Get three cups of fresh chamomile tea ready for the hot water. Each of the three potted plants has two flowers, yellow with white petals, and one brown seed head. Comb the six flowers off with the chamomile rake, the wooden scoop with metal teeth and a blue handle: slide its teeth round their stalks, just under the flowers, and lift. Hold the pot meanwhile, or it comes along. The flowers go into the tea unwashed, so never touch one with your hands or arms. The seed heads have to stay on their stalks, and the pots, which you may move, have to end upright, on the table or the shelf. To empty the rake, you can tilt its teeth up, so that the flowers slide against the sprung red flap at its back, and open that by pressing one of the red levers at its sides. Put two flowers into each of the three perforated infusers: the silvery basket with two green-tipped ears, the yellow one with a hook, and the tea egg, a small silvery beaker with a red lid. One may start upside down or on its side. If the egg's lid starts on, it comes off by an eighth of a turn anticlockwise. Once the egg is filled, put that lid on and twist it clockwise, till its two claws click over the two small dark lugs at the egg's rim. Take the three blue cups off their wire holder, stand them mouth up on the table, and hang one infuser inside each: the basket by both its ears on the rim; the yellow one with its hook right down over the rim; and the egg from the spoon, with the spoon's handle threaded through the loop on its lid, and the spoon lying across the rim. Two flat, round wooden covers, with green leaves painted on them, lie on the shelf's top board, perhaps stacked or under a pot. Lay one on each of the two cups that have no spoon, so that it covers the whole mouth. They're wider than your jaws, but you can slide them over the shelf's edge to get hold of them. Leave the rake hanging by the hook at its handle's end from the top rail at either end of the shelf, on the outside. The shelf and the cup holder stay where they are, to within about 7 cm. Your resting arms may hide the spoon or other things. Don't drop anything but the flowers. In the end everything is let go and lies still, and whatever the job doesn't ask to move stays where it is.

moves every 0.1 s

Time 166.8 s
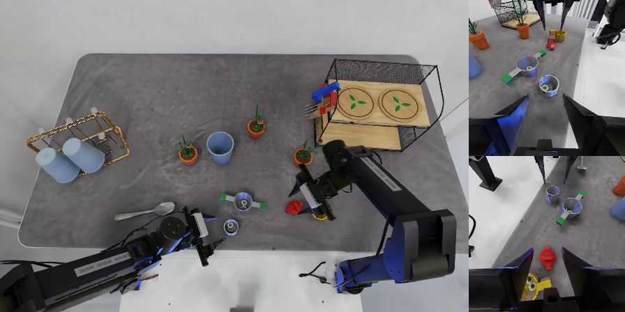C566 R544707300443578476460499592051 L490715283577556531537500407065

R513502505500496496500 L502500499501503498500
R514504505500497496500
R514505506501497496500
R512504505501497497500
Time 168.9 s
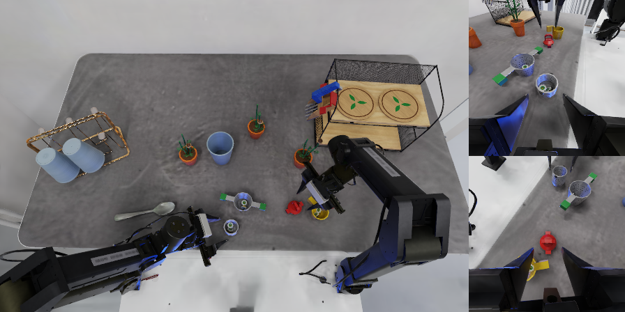C566 R551712303451582473453501588051 L493718283577557528534499406065

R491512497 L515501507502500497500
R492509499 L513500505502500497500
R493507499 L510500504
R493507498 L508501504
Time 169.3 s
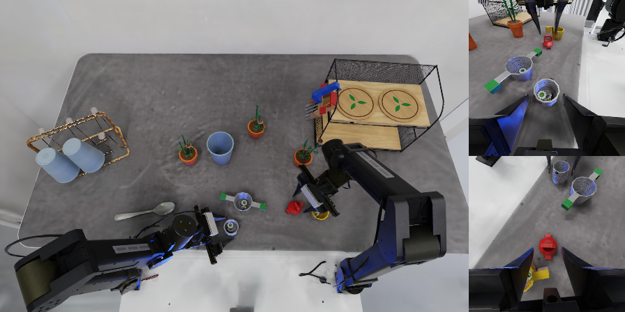C566 R549715302451583473453501588051 L497720285578556528533500406065

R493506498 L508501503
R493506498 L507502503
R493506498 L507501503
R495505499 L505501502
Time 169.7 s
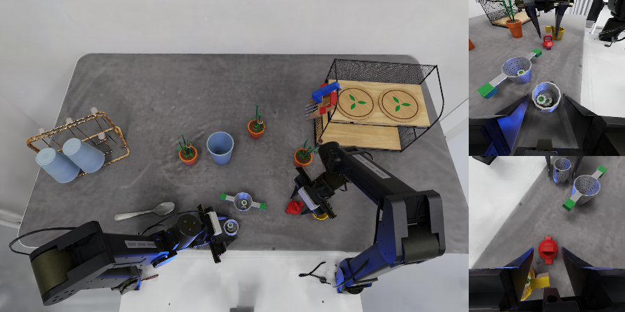C566 R547717301451583473453501588051 L499721285578556528533500406065

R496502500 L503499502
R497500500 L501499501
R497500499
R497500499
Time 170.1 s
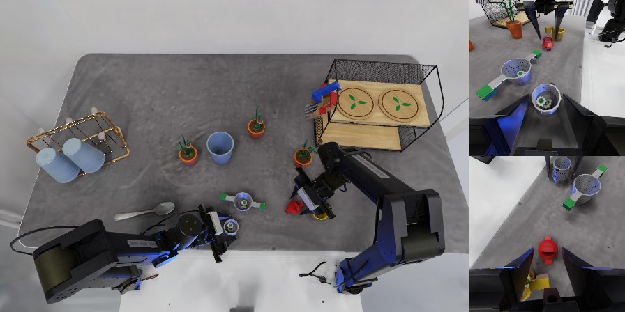C566 R547718301451583473453501588051 L500721286579555528534500406065

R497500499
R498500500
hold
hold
